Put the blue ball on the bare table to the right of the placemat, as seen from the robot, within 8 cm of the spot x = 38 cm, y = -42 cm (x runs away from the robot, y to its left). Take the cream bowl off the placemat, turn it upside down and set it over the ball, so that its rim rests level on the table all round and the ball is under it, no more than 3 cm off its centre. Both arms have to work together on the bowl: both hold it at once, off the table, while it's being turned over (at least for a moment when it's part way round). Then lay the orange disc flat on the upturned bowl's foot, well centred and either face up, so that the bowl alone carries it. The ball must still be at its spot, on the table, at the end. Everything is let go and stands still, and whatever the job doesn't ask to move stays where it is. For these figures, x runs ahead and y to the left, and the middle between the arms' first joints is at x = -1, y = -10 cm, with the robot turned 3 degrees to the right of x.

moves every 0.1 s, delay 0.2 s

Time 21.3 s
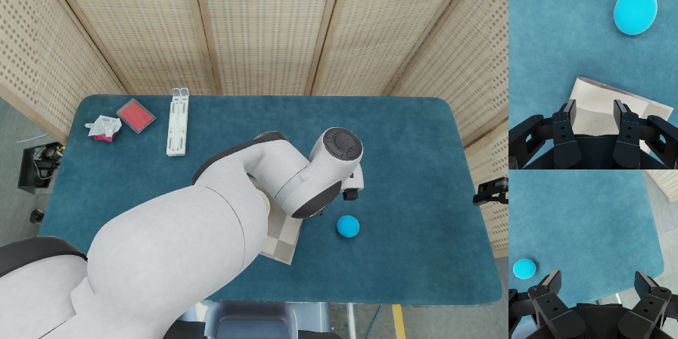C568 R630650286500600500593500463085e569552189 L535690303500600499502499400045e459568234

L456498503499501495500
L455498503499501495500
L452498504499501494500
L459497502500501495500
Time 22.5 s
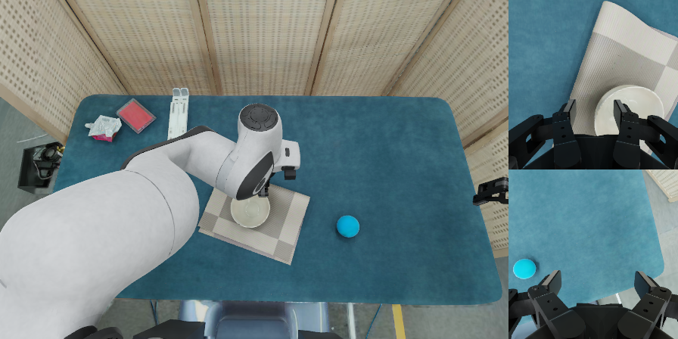C568 R630650286500600500593500463085e569552189 L503691314504600496502496400045e448563232

L483498493500501495500
L483498493500501496500
L483498494501501496500
L484497494501501496500
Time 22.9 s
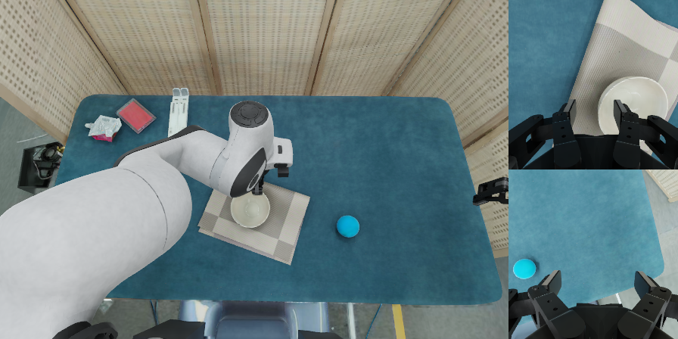C568 R630650286500600500593500463085e569552189 L500691315505600496502496400045e447563233

L487497493501502496500
L489497492501502496500
L491497491500501496500
L493498490500501496500
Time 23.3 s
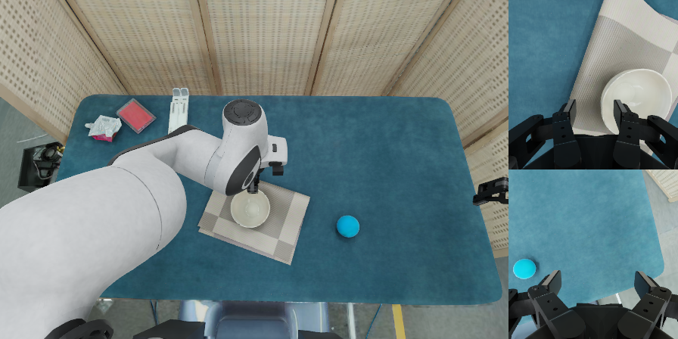C568 R630650286500600500593500463085e569552189 L497691316505600496501496400045e446563233

L493498490500501496500
L493498490501501496500
L493498490501501496500
L493498490501501497500
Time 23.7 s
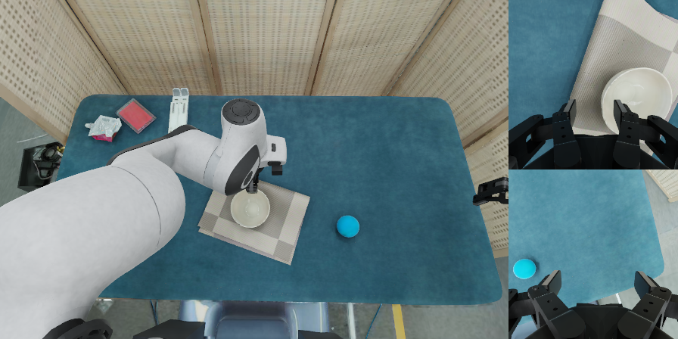C568 R630650286500600500593500463085e569552189 L497691316505600496501496400045e446563233

L493497490500501497500
L493497490500501497500
L493497490500501497500
L493497490500501497500
L493497490500501497500
L493497491501501497500
L495498493
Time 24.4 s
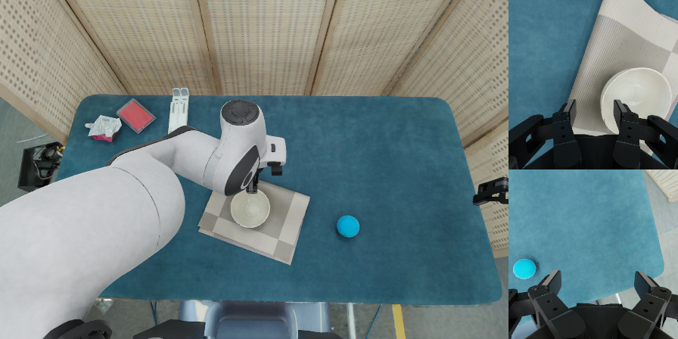C568 R630650286500600500593500463085e569552189 L497691316506600495501495400045e446562232

L497499495
L501500497
L503501498
L503502499
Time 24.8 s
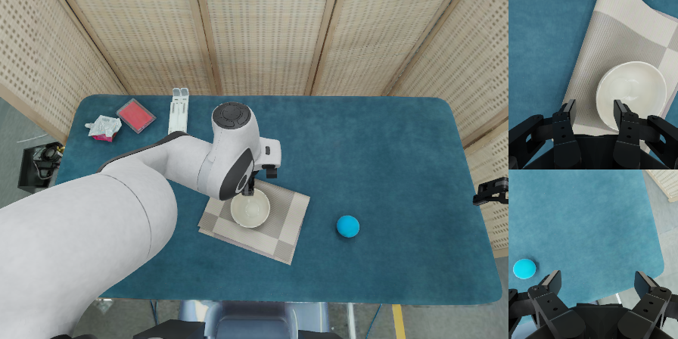C568 R630650286500600500593500463085e569552189 L495690314507600496501496400045e445561230

L503502499
L503502499
L503502499
L502502499
L502502500
hold
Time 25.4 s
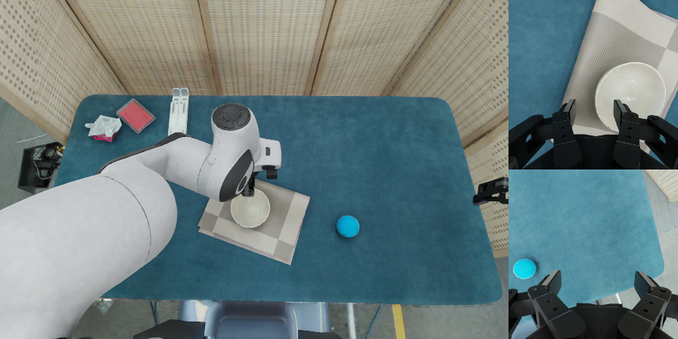C568 R630650286500600500593500463085e569552189 L495690314508600497500497400045e445561229

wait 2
L499508500
L497515499
L497522499
L497525499
L499526500499500501500
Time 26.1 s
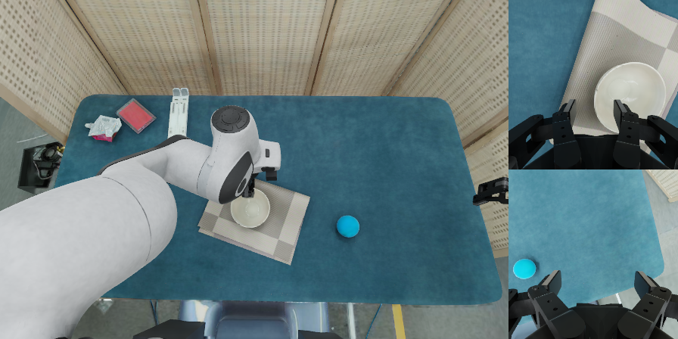C568 R630650286500600500593500463085e569552189 L495691313508600497500497400045e445561230

L500524502
L501518504
L501516505
L501514505
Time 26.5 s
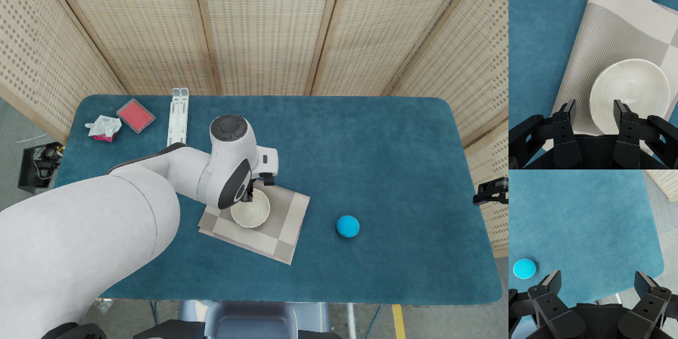C568 R630650286500600500593500463085e569552189 L494697312509600496501496400045e445562232

L501515505
L501516505
L501516505
L501514505
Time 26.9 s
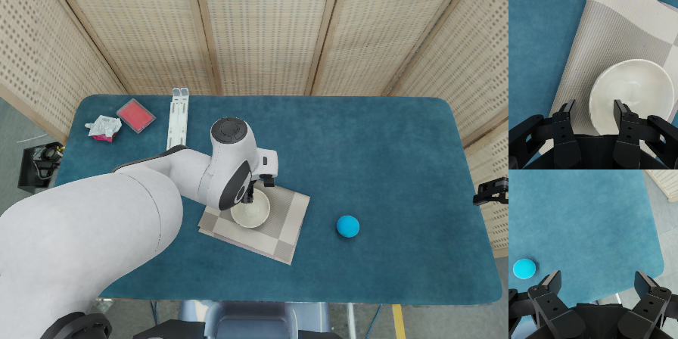C568 R630650286500600500593500463085e569552189 L494699312509600496501496400045e446563234

L501511505
L501509505500501502460
L501507506500501502460
L501506506500501502460
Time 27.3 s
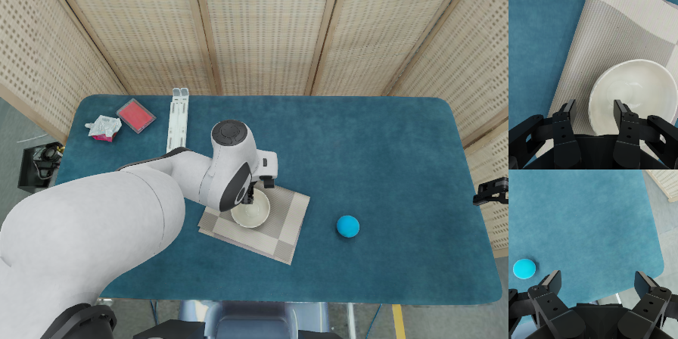C568 R630650286500600500593500463085e569552189 L494701311509599496501496400043e446564235

L501505506500501502473
L501505506500501502488
L501505506500501502495
L501505506500501502495
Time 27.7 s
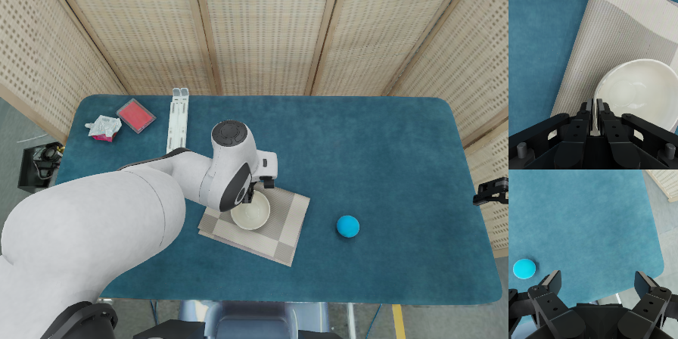C568 R630650286500600500593500463085e569552189 L494701311509599496501496400005e446564235

L501505506500501502495
L501505506
L501504505
L501504504
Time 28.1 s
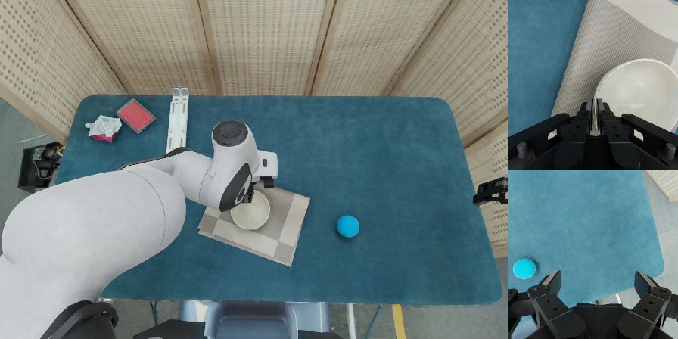C568 R630650286500600500593500463085e569552189 L494702312509600496500496400005e446564235

L500504503
L500503501
L500503501
L500503501
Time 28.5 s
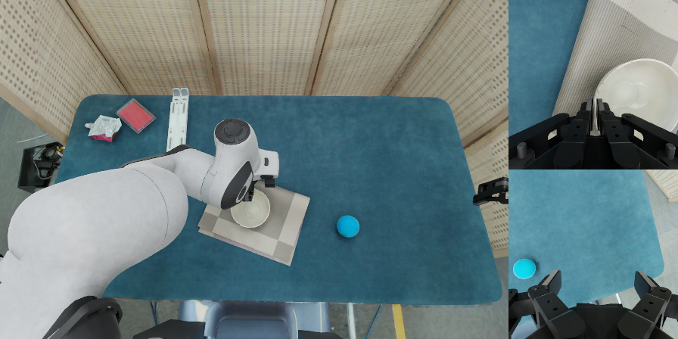C568 R630650286500600500593500463085e569552189 L495702313508600496499496400005e446565236

L500503500
L500503500
L500503500
L500503500
L500503500
R489502501501499504479 L500491500500499498495
R479503502502498508479 L500479500500499496495
R464506503503497513480 L499471499499499490495
R451507505503495518495 L498464497499499484495
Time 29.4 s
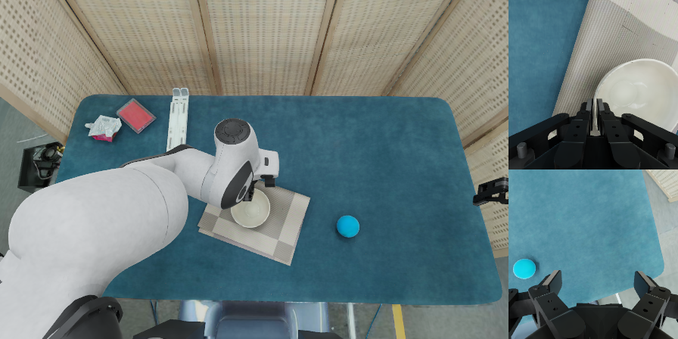C568 R630650286500600500593500463077e569552189 L495702313508600496499496400005e446565236

R451506504503495519500 L496463494499499483495
R448505505503494520500 L493466490500500482495
R447505505504494521500 L492471484499500482495
R450504505504494520500 L493476481499500482495
